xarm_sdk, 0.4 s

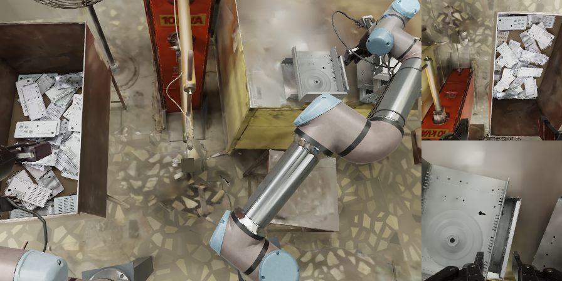R 698 -775 182, 0 0 -100, 9 -100 0, 39. L 373 308 538, 48 0 -88, 1 100 1, 88. Camera 145 -9 1165, 29 -13 -95, -16 -98 9
right.set_servo_cartesian([698.4, -774.7, 181.8, -179.7, 0.0, 5.3])
right.set_gripper_position(380)
left.set_servo_cartesian([372.5, 308.2, 538.4, 179.5, 28.7, 179.2])
left.set_gripper_position(849)

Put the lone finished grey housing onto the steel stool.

right.set_servo_cartesian([647.8, -815.1, 293.2, -179.9, 0.0, 29.7])
right.set_gripper_position(383)
left.set_gripper_position(850)
